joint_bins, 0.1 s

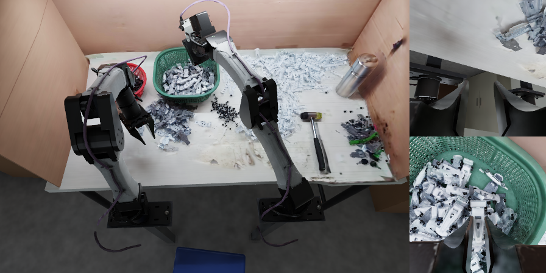R joints 27 152 152 -45 -5 -5, 570 59 120, 60 40 -70, 56 -83 1, 14. L joints 5 105 76 -76 8 -28, 241 225 96, -24 -16 -96, 56 -83 -1, 34. Camera -170 23 858, 47 0 -88, -3 -100 -2

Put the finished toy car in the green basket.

128 127 127 129 128 128 6 128 128 128 128 128 128 102
